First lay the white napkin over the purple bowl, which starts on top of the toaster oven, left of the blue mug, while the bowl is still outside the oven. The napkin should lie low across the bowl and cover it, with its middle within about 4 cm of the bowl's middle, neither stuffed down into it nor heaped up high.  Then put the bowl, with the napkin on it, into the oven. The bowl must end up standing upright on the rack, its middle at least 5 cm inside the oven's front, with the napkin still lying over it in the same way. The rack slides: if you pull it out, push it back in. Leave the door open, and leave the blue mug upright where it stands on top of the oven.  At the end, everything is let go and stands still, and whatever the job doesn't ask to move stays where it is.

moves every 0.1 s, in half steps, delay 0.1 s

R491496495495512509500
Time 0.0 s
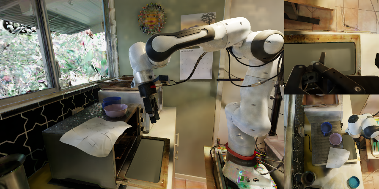C513 R514563385522592466474472408089e617487404

R483494492489522520500
R477490490485532529492
R482486491482538532492
R487482490481540533490
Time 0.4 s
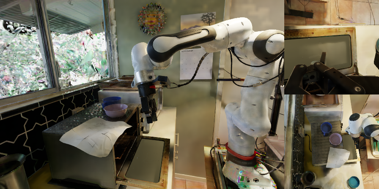C513 R510564384511591460469465412084e620487404

R489480488483542535500
R489482488483542535492
R489484488483542535500
R489486488481542533494
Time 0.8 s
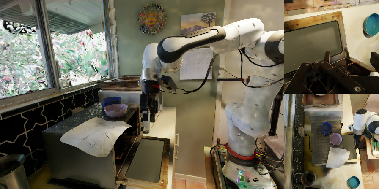C513 R505561382488587452460452422075e631488402

R489486488481540533500
R488486486481540533493
R487486484483540535500
R487486484483540535493
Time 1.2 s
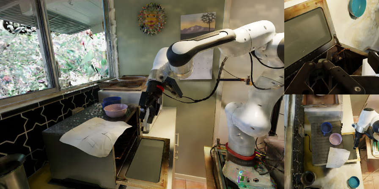C513 R501560381464578449455437436067e641490400

R488486486483540535500
R490486487483538535493
R489486488484536533500
R489486491485534532493
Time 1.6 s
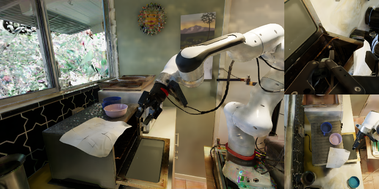C513 R497558378441565452455424453060e648492401

R491488493488530528500
R492490494490526525500
R491490495491524524500
R488490496493524522500
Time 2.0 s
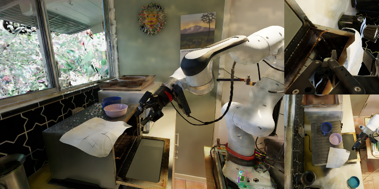C513 R494556377425551458460415466054e650493403

R484492495494522521500
R482494493496516515500
R480492497499510507500
R480490502502506504500
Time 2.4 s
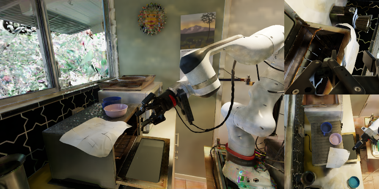C513 R495556376417542463466410474054e650492404

R482490503
R485490503
R486492502
R489494501
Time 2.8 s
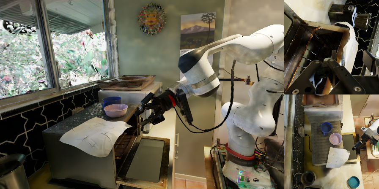C513 R494555376416541465466409475054e649492403

R492496501
R494498501
hold
hold
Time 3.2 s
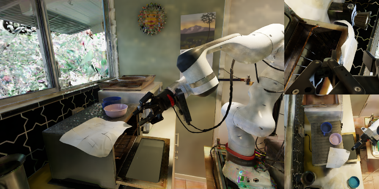C513 R492555376416541466466409474054e647491403

hold
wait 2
R485508493
R470516486
R458522482
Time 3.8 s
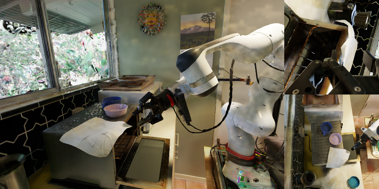C513 R492555376415541466466409474054e646491402

R461520484
R460518486
R464514487
R467510487
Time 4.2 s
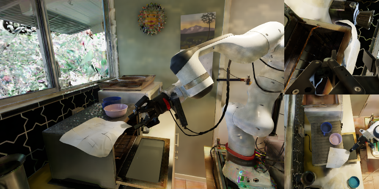C513 R487558374415542467465410474054e640490399

R473508486
R474506487
R476504486
R477504487
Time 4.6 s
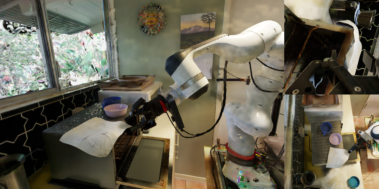C513 R484560373415542467465410474054e636489397

R479504488
R483502492499496502460
R488500493499496502460
R492496494498496503460
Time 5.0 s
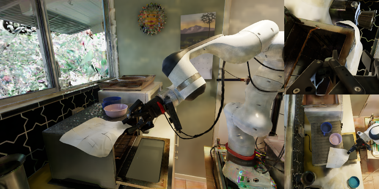C513 R482561372416542467465410474045e633488397

R495496493498496503461
R497496495498496503471
R497496495499496502482
R498498496499498502486
